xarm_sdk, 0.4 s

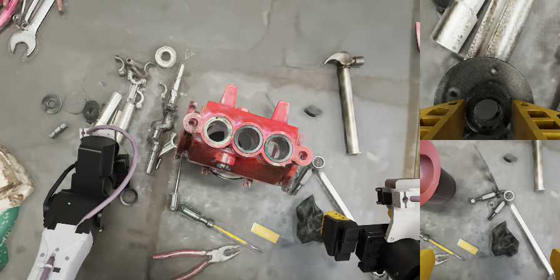R 272 -268 314, 45 2 -89, 2 -100 -1, 94. L 376 182 61, 38 5 -93, 5 -100 -3, 38. Camera 349 9 808, 9 -8 -99, -2 -100 7
right.set_servo_cartesian([272.3, -268.5, 314.0, -179.3, -27.1, 1.0])
right.set_gripper_position(850)
left.set_servo_cartesian([376.4, 181.6, 61.3, -178.0, -22.1, 1.9])
left.set_gripper_position(339)

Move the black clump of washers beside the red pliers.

right.set_servo_cartesian([272.4, -268.5, 314.2, -179.3, -27.1, 1.1])
left.set_servo_cartesian([313.7, 154.9, 67.7, -180.0, -22.8, -3.7])
left.set_gripper_position(197)
